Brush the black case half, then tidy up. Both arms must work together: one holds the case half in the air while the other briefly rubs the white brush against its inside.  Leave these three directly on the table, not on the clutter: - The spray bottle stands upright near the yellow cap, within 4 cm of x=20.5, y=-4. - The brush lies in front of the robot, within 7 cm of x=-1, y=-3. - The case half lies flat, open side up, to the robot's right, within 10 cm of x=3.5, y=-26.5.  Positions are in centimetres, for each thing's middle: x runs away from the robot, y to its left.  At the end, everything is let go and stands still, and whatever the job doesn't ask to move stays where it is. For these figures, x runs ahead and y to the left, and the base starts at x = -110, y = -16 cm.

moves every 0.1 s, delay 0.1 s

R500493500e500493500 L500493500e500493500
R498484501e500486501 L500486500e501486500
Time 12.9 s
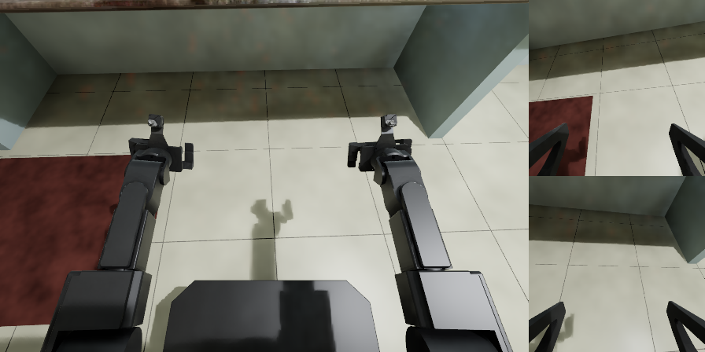C560 R571626354507552585599488499099e578604236 L434626354491552585599515501099e429603236

R498477501e499479501 L500479500e501479500
R499471501e499473500 L501473500e501473500
R499467501e500469500 L501469501e500469501
R499463501e500465500 L501465501e500465500
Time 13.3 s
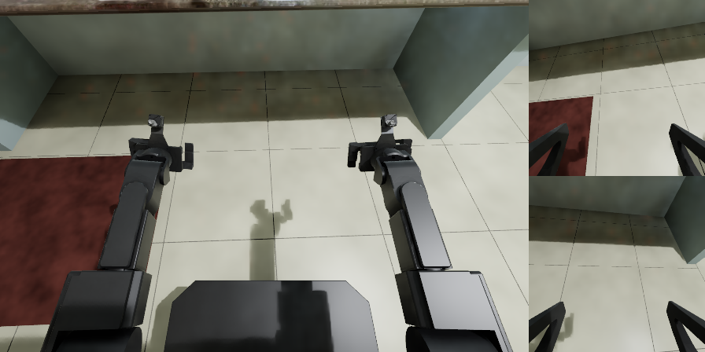C560 R571626354507552585599488499099e578604236 L434626354492552585599515501099e429603236

R499460501e500461500 L501461500e501461500
R499455502e499457500 L501457501e501457500
R499455502e499453500 L500457502e501453500
R500455502e499449499 L498458502e501449500
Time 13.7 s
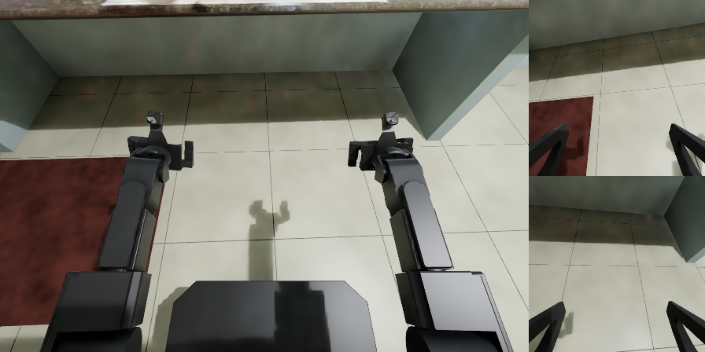C560 R571624354507553584599488499099e578604236 L435623353492553585599515501099e429603236

R499455502e499446499 L498458502e502446500
R499454502e497442499 L499456502e503442500
R498453503e496438499 L500455503e505439500
R499453503e495435499 L500455503e506435500
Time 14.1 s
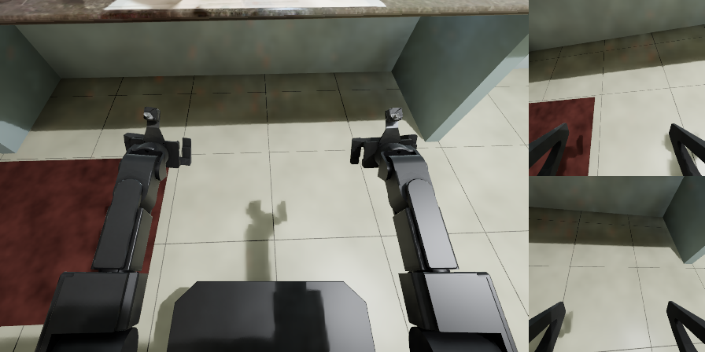C560 R571621353508554584599488499099e579603236 L434620353491553584599515501099e427603236

R499459504503499499500e494438499 L500462503e508438499
R499466504503499499500e492441499 L499470503e508442498
R498465503e492438499 L499469502e509438498
R498469503e492441499 L499472501e509441498
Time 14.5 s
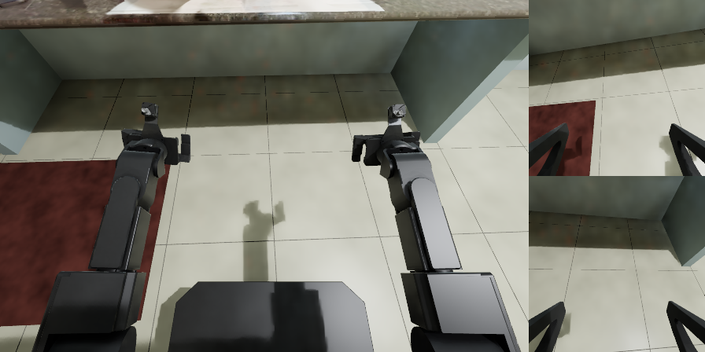C560 R571618353508553585599488498099e579603236 L435617353492552585599515501099e427602236

R498465503e492437499 L499467502e509437498
R498468503e492440499 L499471502e509440498
R498463503e492436499 L499467502e509436498
R499467503e492439499 L499470502e509439498
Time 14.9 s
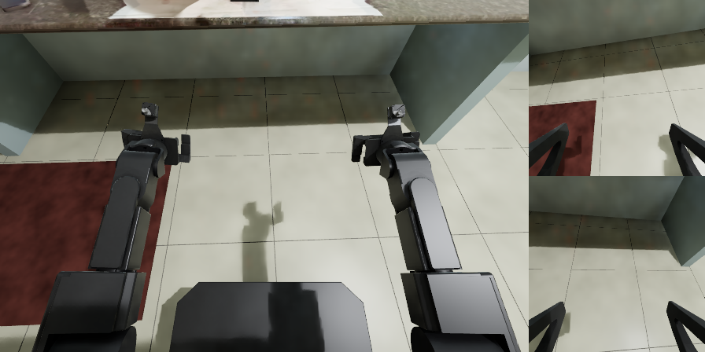C560 R571618353508553584599488499099e579603236 L435617353492552585599515501099e427602236

R499469504e492442499 L499473502e509442498
R499471503e492444499 L499475502e509444498
R499474503e492447499 L499478501e509447498
R499478502e492450499 L499481501e509450498
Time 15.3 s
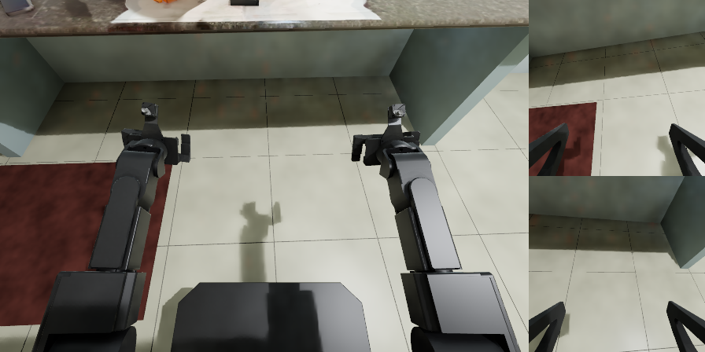C560 R571618354507552585599488499099e579603236 L435617354492551585599515501099e427602236

R499481501e492453499 L499483500e509453498
R500481501e493455499 L500483500e509456498
R499482501e493458499 L500483500e508459498
R498482500e493461499 L501483500e508462498
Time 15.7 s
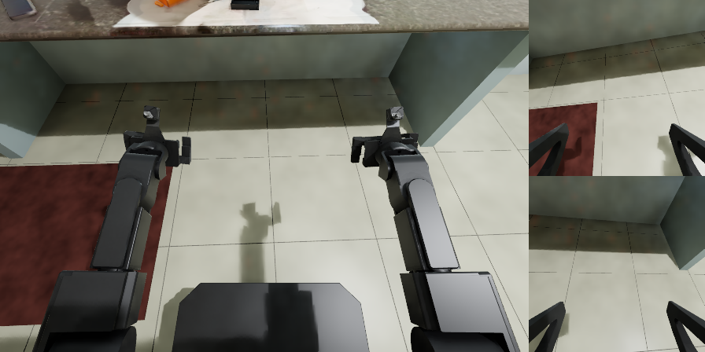C560 R571620354508552585599487499099e579603236 L434620354492551585599516500099e427602236

R498482500e493464499 L501483500e508465498
R498483500e493467499 L502483500e507467499
R499483500e495470499 L501483500e505470499
R502483500e497472499 L500483500e503472499
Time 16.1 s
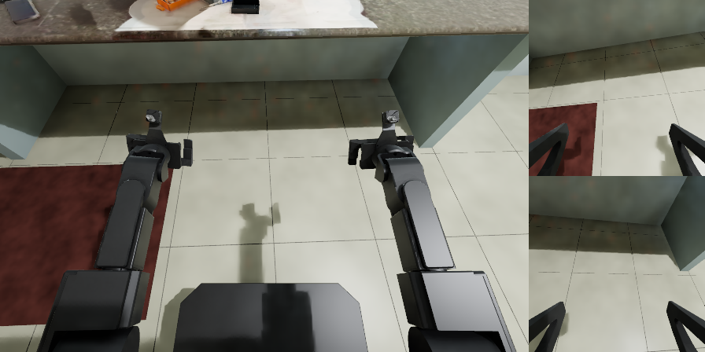C560 R570623354507552585599487500099e578603236 L434623354492551585599515500099e428603236

R502482500e498475499 L500482500e502475499
R501483500e498478499 L500482500e502478499
R499483500e498481500 L500483500e501481500
R500485500e499483500 L501485500e501483500
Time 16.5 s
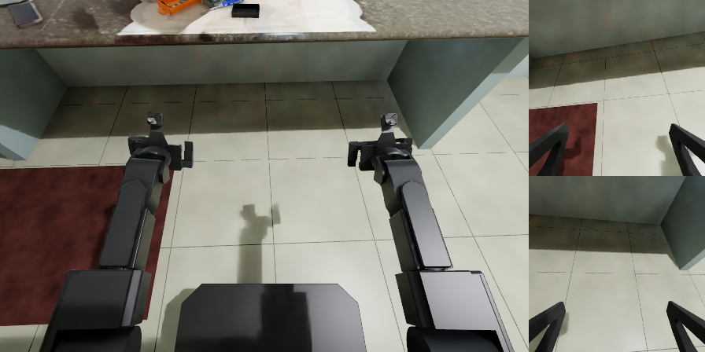C560 R571625354507552585599487499099e578604236 L434625354492551585599516500099e428603236

R500488500e499486500 L501488500e500486500
R500491501e499489500 L501491500e500489500
R500494501 L501494500
R500496501 L500496500
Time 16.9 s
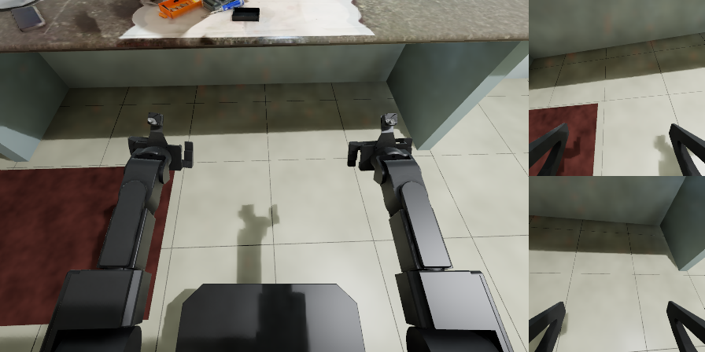C560 R571625354507552585599487499099e578604236 L434625354492552585599515500099e429603236

R500497500 L500497500
R500497500 L501498500
R500498501 L500498500
R500498501
hold
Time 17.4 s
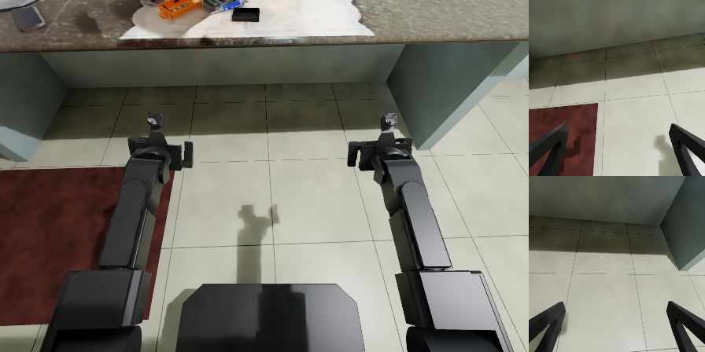C560 R571625354507552585599487499099e578604236 L434625354491552585599515501099e429603236

hold
R498496499500498500500 L502496501499501500500
R496493499500495500500 L505493501498502501500
R492485498500490500500 L511485504496505501500
R490478497499486500500 L516478506495507502500
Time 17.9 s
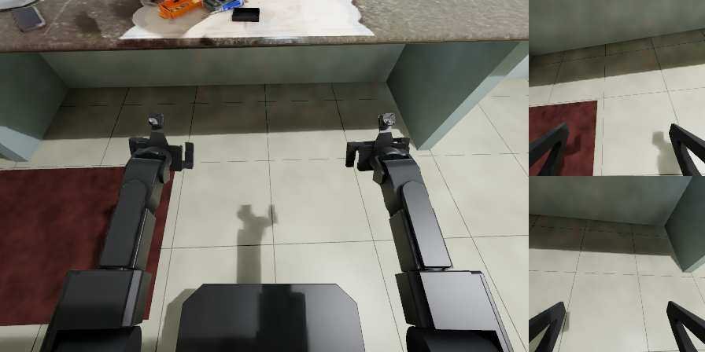C560 R568625354502553585599489505099e579604236 L436626353493556583599515498099e428603237

R490470496500482499500 L518466511495510503495
R484468496501480499500 L520459513493511504495
R482467496501479499500 L521457513493512505494
R480465498501478499500 L524457514493513504500
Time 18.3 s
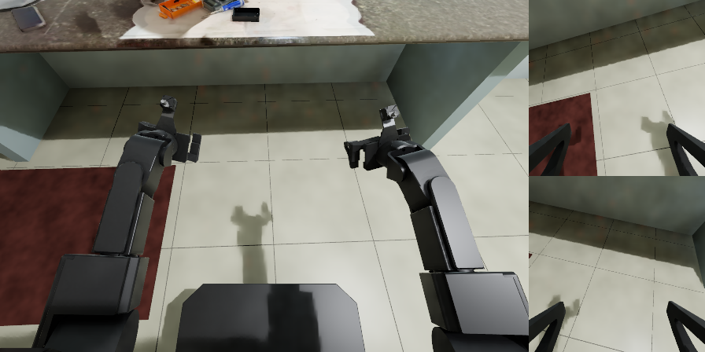C560 R562617351480555581595492529099e588600237 L444618355501567574597517483094e426601244

R483464499501479499500 L523459512492512504495
R483466498501479499500 L521460512492511504500
R482468497501479499495 L522460512492512504495
R482469496500479499495 L522462512492512504500
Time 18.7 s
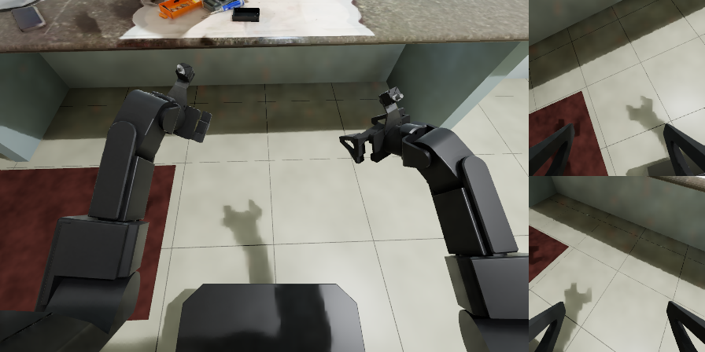C560 R553605349455554571582495556098e597595243 L454605357510578561592516464087e425597259

R483470497500479499500 L522463512492512504500
R484473497499479498500 L524466511490512504500
R485477497498479498500 L525468511489511504494e456438556
R486478497498480499500 L523467512490511505494
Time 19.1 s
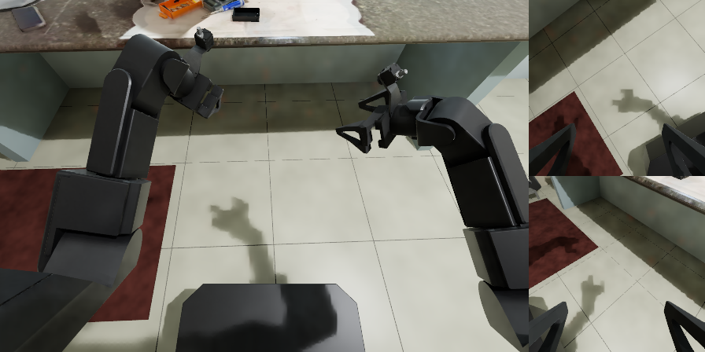C560 R544593347434553553561496579094e604588254 L467591360521586546583509446084e423586276

R487479498498481499500 L502470512491511514494
R486479498498480498500 L511470512490510509500e478414549
R486479497498480498495 L517472510490511508495
R487478498498481498495 L515472511491511508500
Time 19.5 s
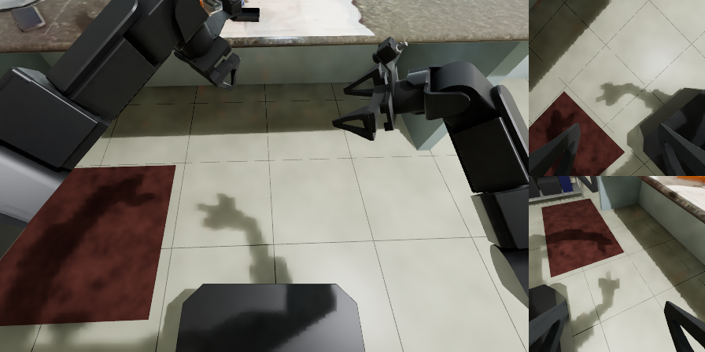C560 R535582344420552530534498594093e607579266 L477579362521594528572505430076e409555296

R490483498497483498500 L509476512492507506500e508438527
R491485500498485498500 L509479512493506506500e512445522
R496492501498490498500 L505486509496504504500
R499496502498494498500 L506491507498502503500
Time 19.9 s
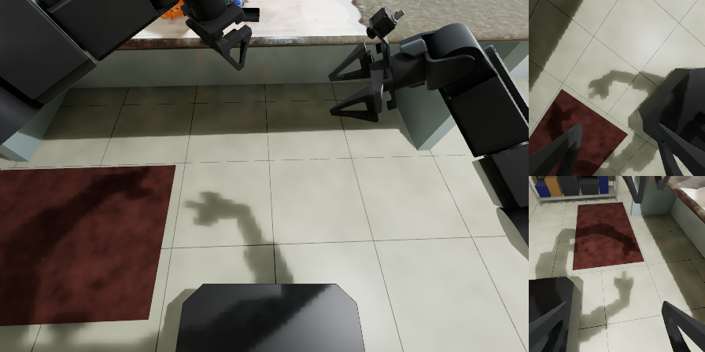C560 R529573342415551509510499600089e608570278 L481570365518597515563501422073e412533307

R502501500498498498500 L505496502e505484505
R503502501 L503498501e503487503
R504502500 L500494503
R504502500 L500496502
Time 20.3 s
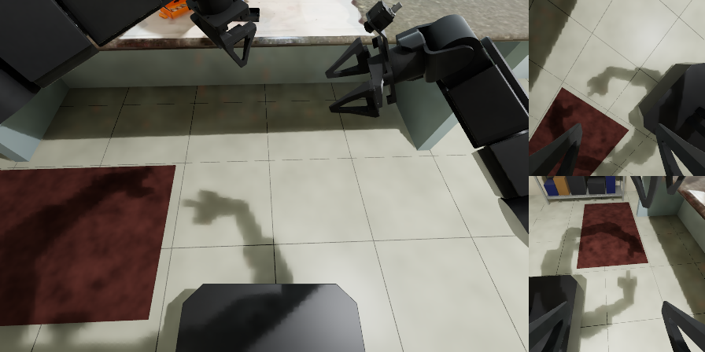C560 R528572343414552505506500600089e607568281 L483570365516598513561500421073e414529309

R504502500 L499497502
R504502500 L499496502
R504501500 L500497502
R503500501 L500497502
L500497501
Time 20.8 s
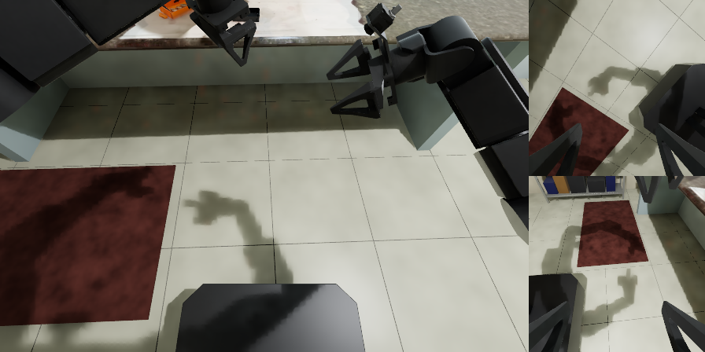C560 R529573342415553505506500600089e608567281 L482569366516598513561501421073e414528309

L500498500
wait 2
B505501499
B510502499
B515503500
B518503500
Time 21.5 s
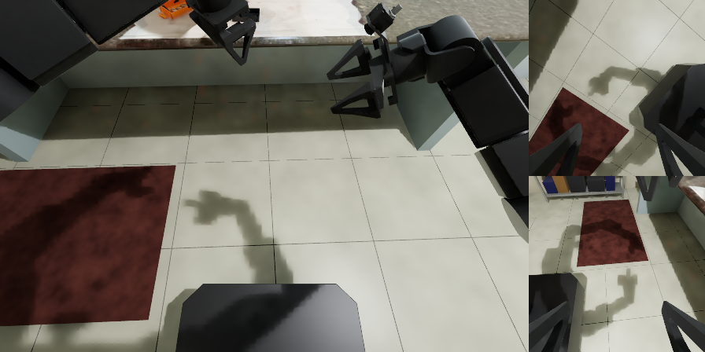C560 R529573343415553505506500600089e608567282 L482569366516598513561501421073e414528309

B520504500
B521504500
B521504500
B521504500
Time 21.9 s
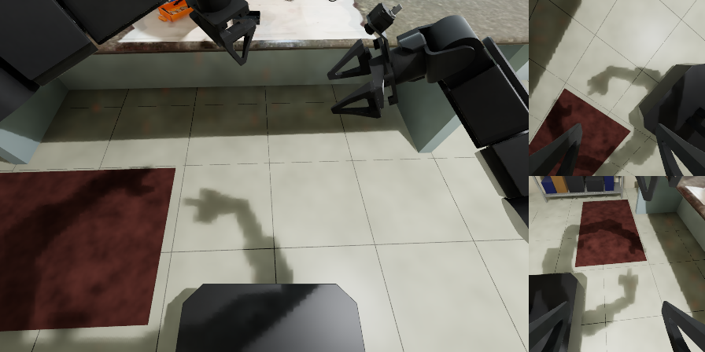C560 R529573343415553505506500600089e608567282 L482569366516598513561501421073e414528309

B521504500
B521504500
B520505500
B520505500
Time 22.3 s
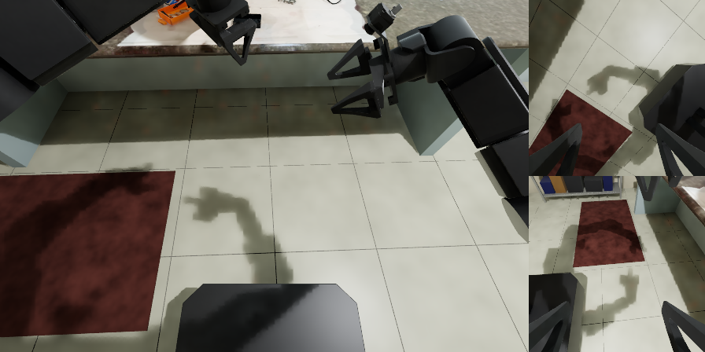C560 R529573343415553505506500600089e608567282 L482569366516598513561501421073e414528309

B520505500
B520504500
B521504500
B521504500
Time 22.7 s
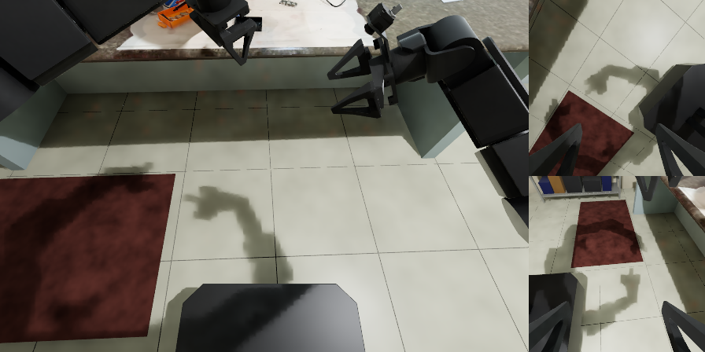C560 R529573343415553505506500600089e608567282 L482569366516598513561501421073e414528309

B521504500
B521504500
B521504500
B521504500
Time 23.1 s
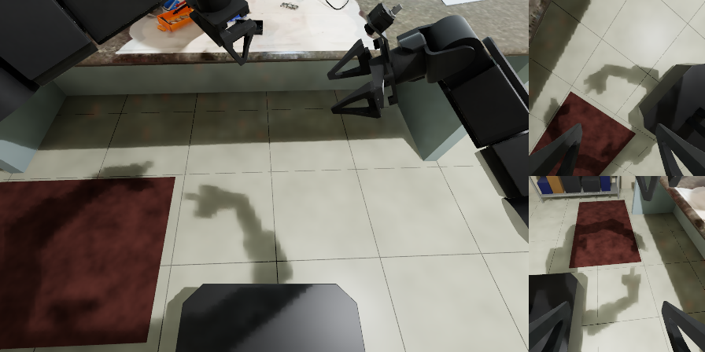C560 R529573343415553505506500600089e608567282 L482569366516598513561501421073e414528309

B520505500
B520505500
B520505500
B520504500
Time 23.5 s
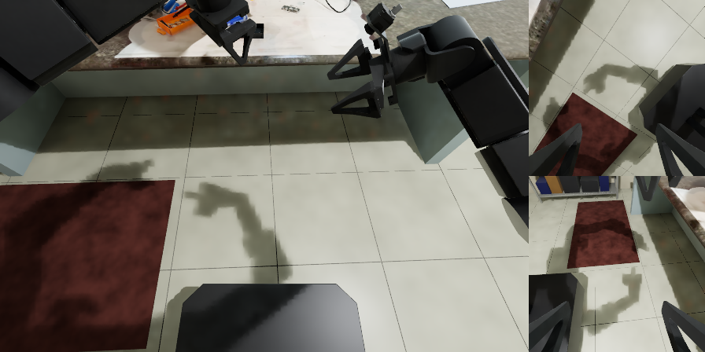C560 R529573343415553505506500600089e608567282 L482569366516598513561501421073e414528309

B521504500
B521504500
B521504500
B521504500
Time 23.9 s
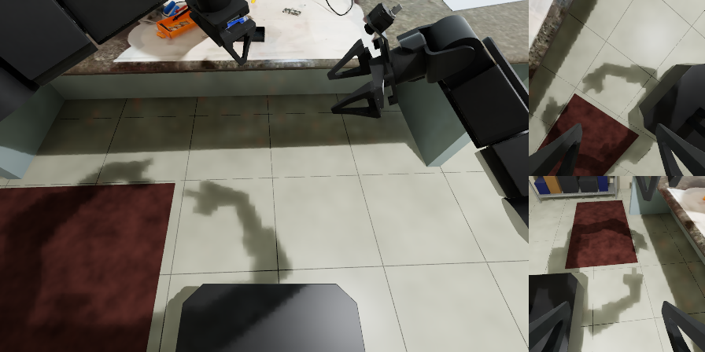C560 R529573343415553505506500600089e608567282 L482569366516598513561501421073e414528309

B521504500
B520505500
B520505500
B520505500
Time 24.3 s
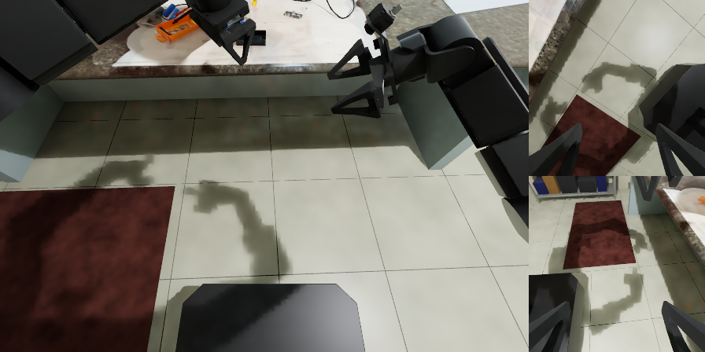C560 R529573343415553505506500600089e608567282 L482569366516598513561501421073e414528309

B521504500
B521504500
B521504500
B521504500
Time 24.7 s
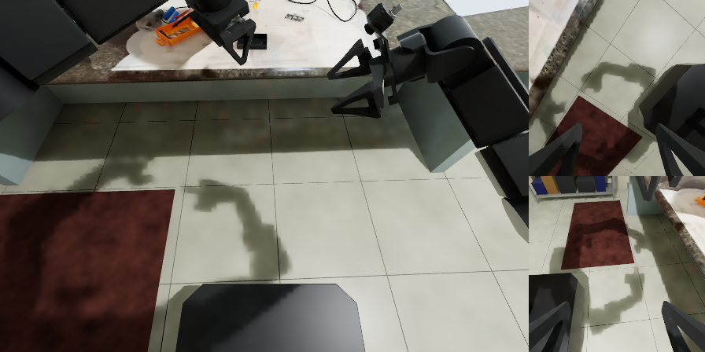C560 R529573343415553505506500600089e608567282 L482569366516598513561501421073e414528309

B521504500
B520504500
B520504500
B520505500
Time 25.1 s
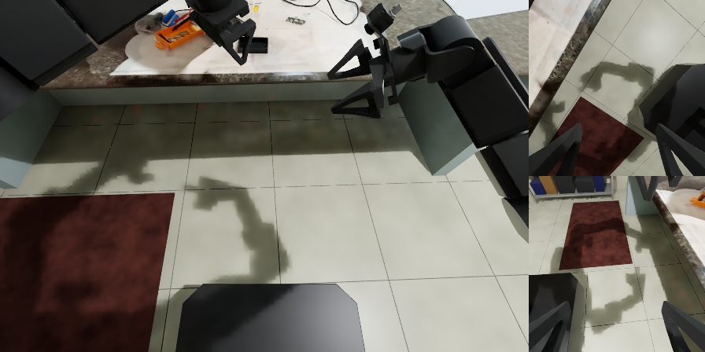C560 R529573343415553505506500600089e608567282 L482569366516598513561501421073e414528309

B520505500
B521505500
B521504500
B521504500
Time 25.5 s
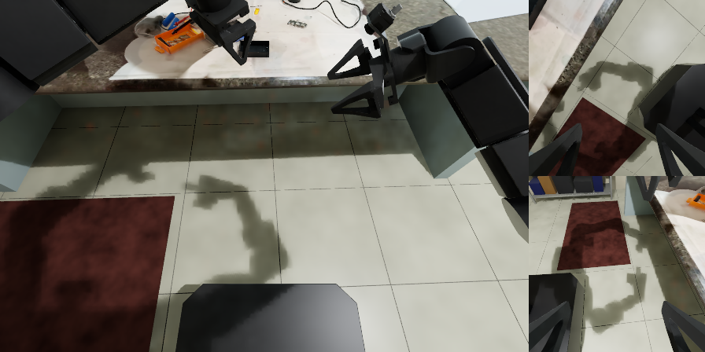C560 R529573343415553505506500600089e608567282 L482569366516598513561501421073e414528309

B521504500
B521504500
B521504500
B520504500
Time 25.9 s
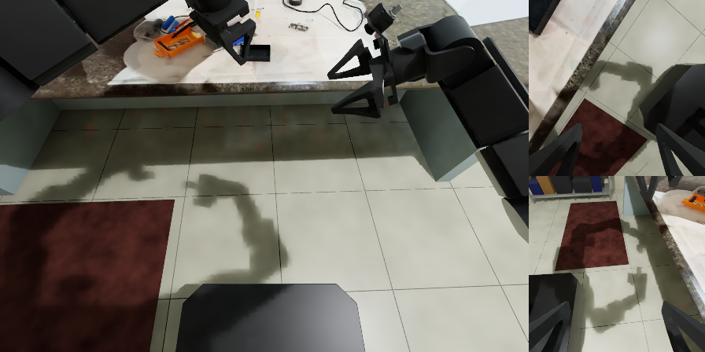C560 R529573343415553505506500600089e608567282 L482569366516598513561501421073e414528309

B520504500
B520505500
B520505500
B521505500
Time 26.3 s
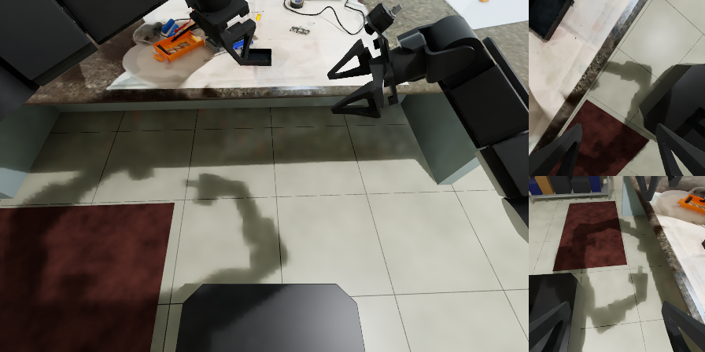C560 R529573343415553505506500600089e608567282 L482569366516598513561501421073e414528309

B521504500
B521504500
B521504500
B521504500
